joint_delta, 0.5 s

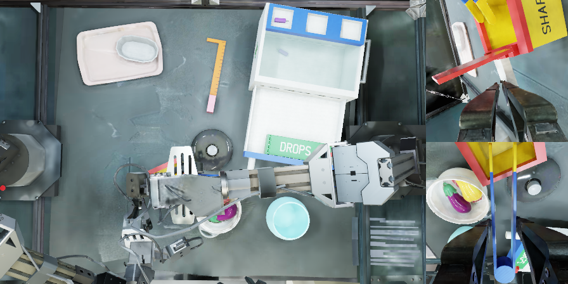R joints 4 40 -41 1 105 5, -46 9 143, 1 -25 -97, 100 2 1, 27. L joints -40 26 10 39 96 -51, -91 149 107, 83 1 -56, -56 1 -83, 0. Camera 1 -1 861, 6 -3 -100, 0 -100 3

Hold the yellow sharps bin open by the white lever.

R495490487501514494496
